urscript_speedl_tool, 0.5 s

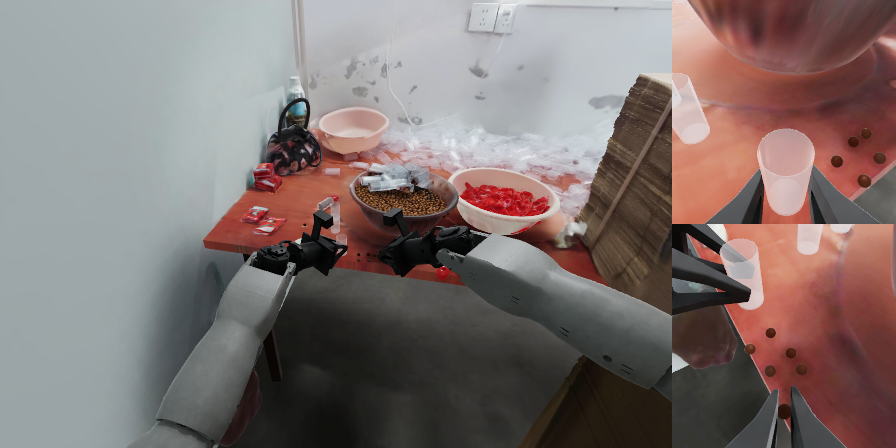R 107 532 613, -59 58 56, 69 0 73, 8. L 3 537 655, 68 33 66, 70 1 -72, 27. Base. Camera 563, -1 58 81, 100 1 0

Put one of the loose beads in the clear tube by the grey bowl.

speedl(in_tool([0.157, -0.059, 0.047, 0.08, -0.02, -0.05]), a=5) # right
rq_move(248) # right
speedl(in_tool([0.000, 0.000, 0.000, 0.00, 0.00, 0.00]), a=5) # left
rq_move(198) # left
set_base([0.000, 0.000, -0.002])
